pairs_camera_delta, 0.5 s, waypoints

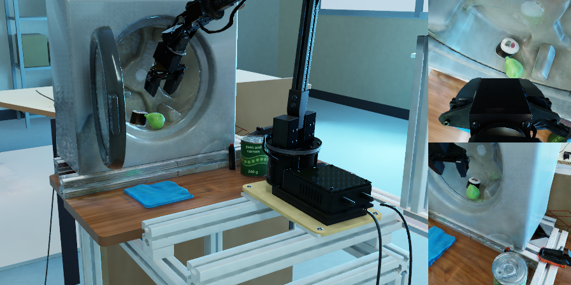R -114 -115 1100, -41 76 51, 62 -18 76, 47. Camera 392, 0 -96 -27

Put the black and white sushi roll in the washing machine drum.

position x=+10 y=-2 z=-21 rotation rx=-0.8 ry=+0.4 rz=-1.9 grip=+2
